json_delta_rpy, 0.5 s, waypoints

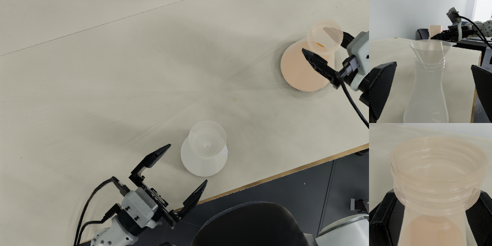R 315 -286 120, 90 38 -22, 39 -92 -1, 51. L 198 14 136, 37 -92 16, -93 -37 1, 78. Camera 93 55 933, 21 -9 -97, -37 -93 0

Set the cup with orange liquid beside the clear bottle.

{"right": {"position": {"x": -1.7, "y": 99.8, "z": 19.6}, "rotation": {"roll": 0.5, "pitch": -1.4, "yaw": 15.7}, "grip": 0.60}, "left": {"position": {"x": 0.1, "y": 0.1, "z": 0.1}, "grip": 0.96}}
